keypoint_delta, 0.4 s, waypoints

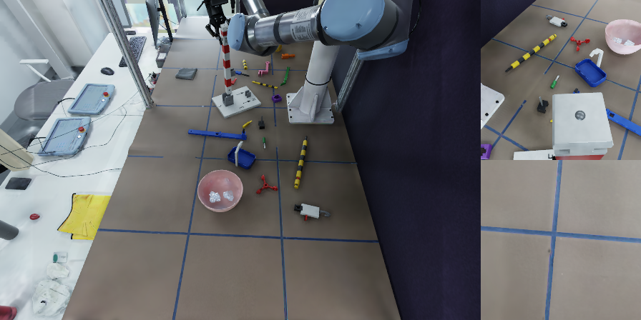R -69 817 1968, -3 100 -4, -4 4 100, 87. L -90 614 1150, 27 79 -54, -90 1 -44, 29. Camera 1016, -1 82 58, 100 2 0

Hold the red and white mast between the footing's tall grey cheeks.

L495500506527498511476499487
